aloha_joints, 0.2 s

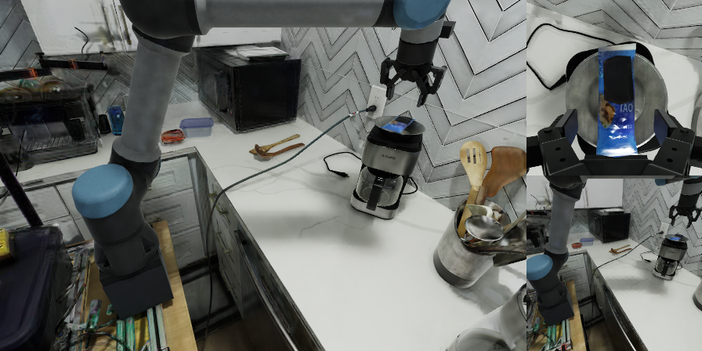R joints -206 -66 65 -103 -76 -44, 733 -141 363, 31 12 -94, 34 -94 -1, 66. Camera 98 -566 570, 39 73 -56, 89 -46 1
[-3.596, -1.145, 1.134, -1.794, -1.320, -0.770, 0.77]

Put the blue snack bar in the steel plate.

[-3.598, -1.155, 1.130, -1.790, -1.318, -0.772, 0.77]
